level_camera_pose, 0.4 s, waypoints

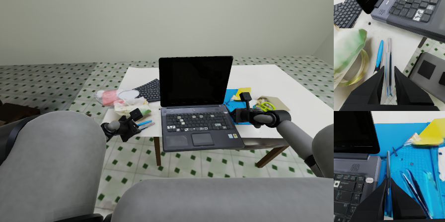R 355 536 500, -20 67 72, 98 12 16, 10. L -140 534 394, 50 73 46, 52 17 -84, 24. Base. Camera 551, 0 72 70, 100 0 0
R589634375480567572598512516010 L465633349550573546552517416024 B500500500

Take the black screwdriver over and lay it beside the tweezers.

R589624369479565573598513517000 L470620348554573542546516413032
